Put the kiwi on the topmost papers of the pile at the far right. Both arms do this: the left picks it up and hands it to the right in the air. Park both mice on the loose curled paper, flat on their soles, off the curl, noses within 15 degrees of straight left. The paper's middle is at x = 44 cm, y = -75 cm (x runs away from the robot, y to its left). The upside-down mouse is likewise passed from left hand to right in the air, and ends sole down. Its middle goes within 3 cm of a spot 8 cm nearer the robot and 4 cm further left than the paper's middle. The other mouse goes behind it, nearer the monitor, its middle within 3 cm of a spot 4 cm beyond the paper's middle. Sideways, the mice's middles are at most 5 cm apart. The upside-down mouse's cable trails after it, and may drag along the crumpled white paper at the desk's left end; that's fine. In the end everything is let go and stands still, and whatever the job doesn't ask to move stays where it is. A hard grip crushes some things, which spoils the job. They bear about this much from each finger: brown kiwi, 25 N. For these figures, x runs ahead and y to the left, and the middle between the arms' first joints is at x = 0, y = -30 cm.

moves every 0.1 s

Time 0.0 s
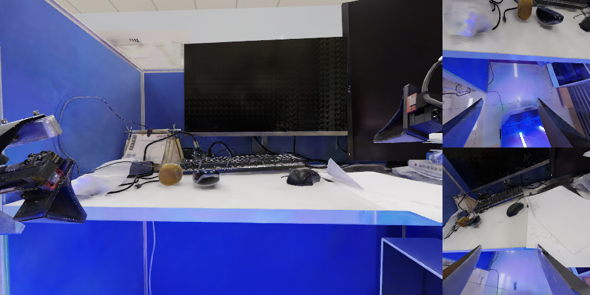C503 R564504321484530594595532506087 L447527309523566572597480488088

R500500503499501500500 L501496504500500501490
R499499505498501500500 L502492508500501501490
R498494512496503501500 L505479520500501502494
R497490518494505502500 L508471528499502503500
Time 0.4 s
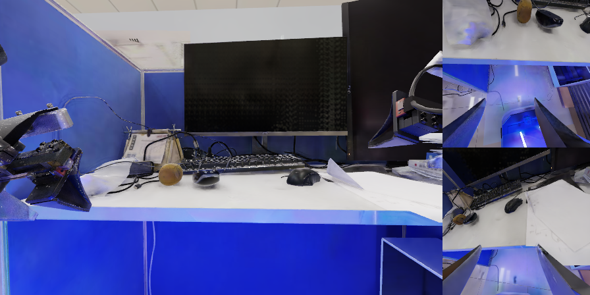C503 R563506323486538591595531501087 L448523314522568570598482488079

R496488529491507502500 L511463540499503504500
R496487536488509503500 L512461545498504506500
R494488544484511503500 L513465552498504507500
R493491547480513503500 L514472555497504507500
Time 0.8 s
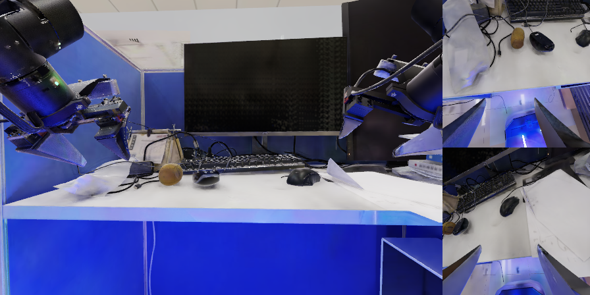C503 R560503337495557582594531484087 L452509333519571568598488485078

R493498548476514503500 L514485558497504507500
R493503548474515503500 L515493560497504507500
R494508545474514503500 L514504557498504507500
R494510542474514503500 L514509555498504506500
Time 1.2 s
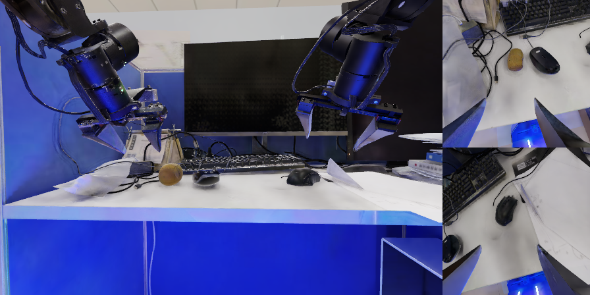C503 R556503358505580560588524460087 L458508356516576563598495481078

R495512537475513502500 L510511545499503505500
R495512533476512502500 L508509538499503503500
R495512527478510502500 L505505525500502502500
R496511524480510502500 L503503516
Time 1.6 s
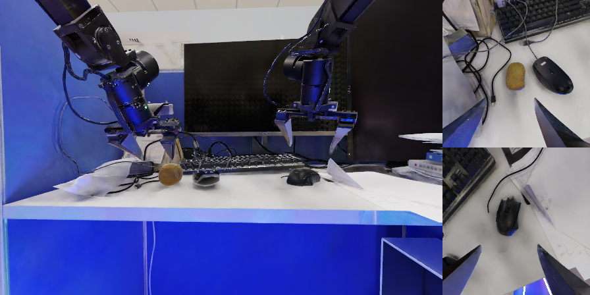C503 R552507374511593535581512443087 L460512368514578561598499479078

R497510519482509502500 L501500508
R498508515484508501500 L500498504
R498505509486506501500 L500496503
R499504505488505501500 L500496503
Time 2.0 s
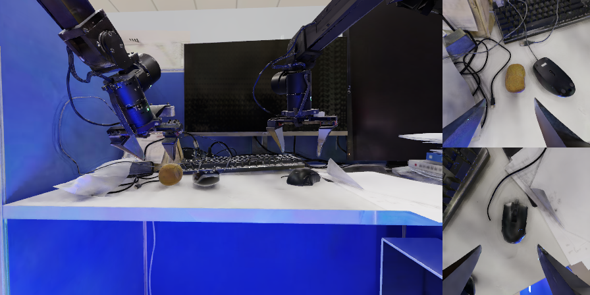C503 R550510383512598518576503435087 L461513369514578561598499478078

R500502500491503500500 L500497503
R501501498493502500500 L500497502
R501499496496501500500 L500497502
R501499494497501500500 L499497502
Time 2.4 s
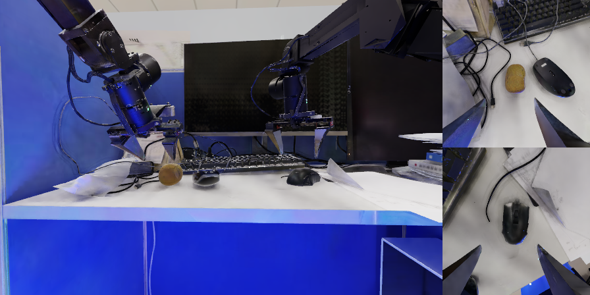C503 R550512384512599512574499433087 L461513369514578561598499478078

R501498495 L499497502
R501497496 L499497502
R501498497 L500497502
R501496498 L500497502
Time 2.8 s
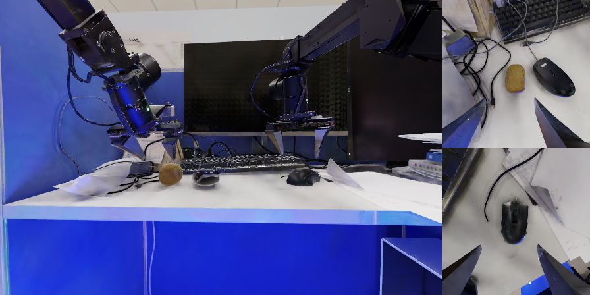C503 R550512384512599511574499433087 L461513369514578561598499478078

R501496497 L500497502
R501498496 L500497502
R501498497 L499497502
R500496498 L499498501
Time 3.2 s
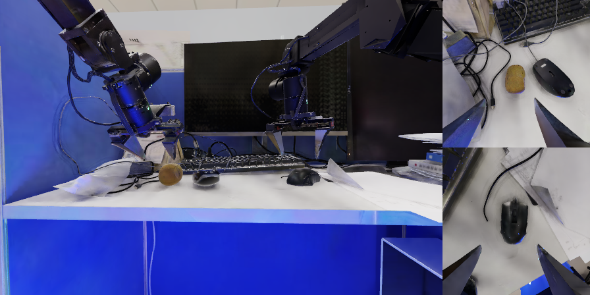C503 R550512384512599511574498433087 L461512370514578561598499478078

R500495498
R501496498
R501496497
R501498497
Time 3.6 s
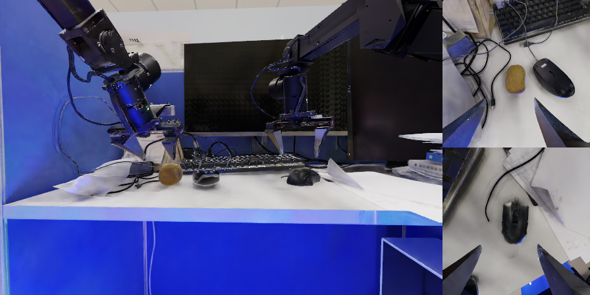C503 R550512384512599512574499433087 L461512370514578561598499478078

R501498497
R501497497
R501498496
R501498496
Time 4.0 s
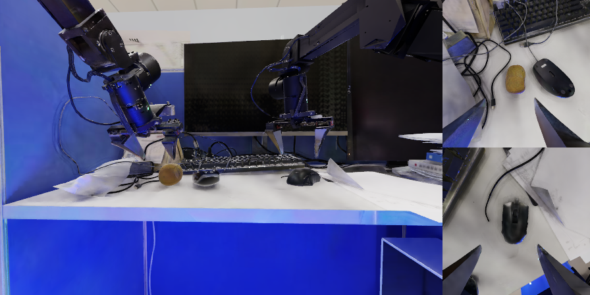C503 R550512384512599511574499433087 L461512370514577562598499478078

R501498497
R501497497
R501497497
R500497497
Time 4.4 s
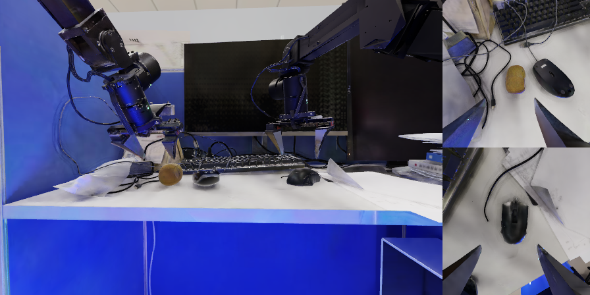C503 R550512384512599511574499433087 L461512370514577562598499478078

R500496498
R501497498
R501497497
R501498496
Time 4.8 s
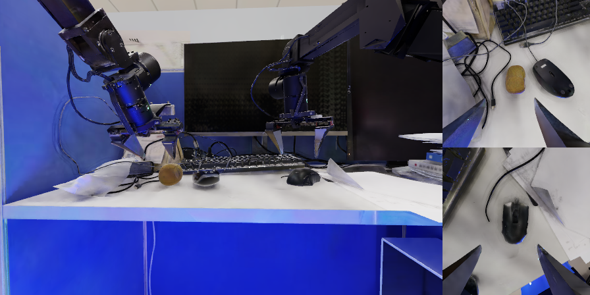C503 R550512384512599512574499433087 L461512370515577562598499478078

R501498496
R501497497
R501496498
R501496498
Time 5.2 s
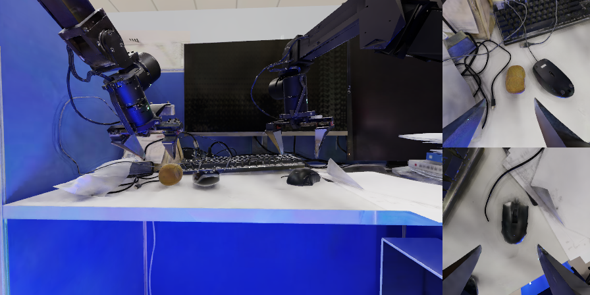C503 R550512384512599511574499433087 L461512370515577562598499478078

R501497497
R501498496
R501498496
R500497498
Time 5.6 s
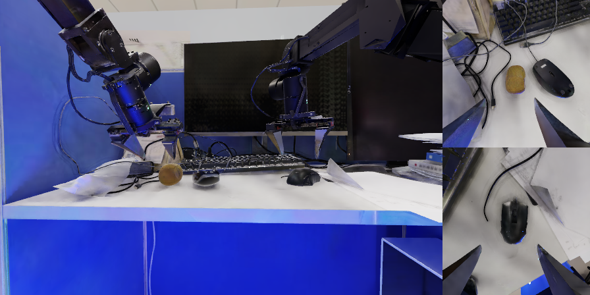C503 R550512384512599511574498433087 L461512370515577562598499478078

R500496498
R501497498
R501498497
R501498497
R503502497 L502504503
